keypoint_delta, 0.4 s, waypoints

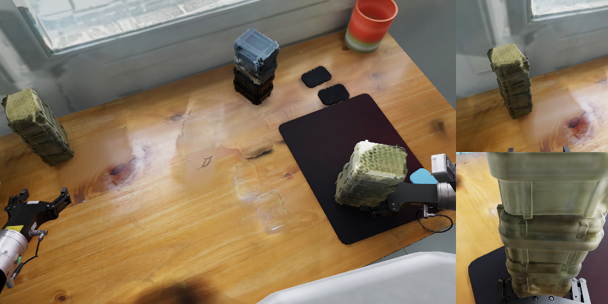R 312 766 301, -91 37 19, 20 0 98, 62. L -361 675 261, -5 57 82, 100 1 5, 71. Camera 799, 0 88 47, 100 0 0

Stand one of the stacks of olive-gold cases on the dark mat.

R506513499508501541492502461
